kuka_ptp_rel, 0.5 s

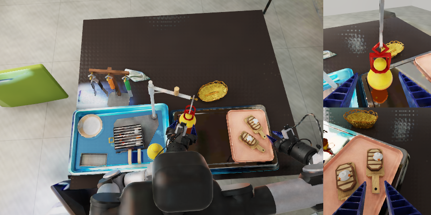R joints -25 -94 83 -62 145 55 137, 325 -550 131, 71 38 -59, 47 -88 0, 36. L joints -32 11 -63 -125 -31 83 37, 375 -101 250, 87 -35 -34, -37 -93 1, 78. Camera 6 25 1356, 38 -2 -92, -7 -100 -1

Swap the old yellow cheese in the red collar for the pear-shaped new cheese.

R: GRIP(35.7)
L: PTP_REL {A1 -3.99, A2 0.99, A3 -2.45, A4 0.53, A5 1.07, A6 2.76, A7 -4.09}
L: GRIP(78.2)
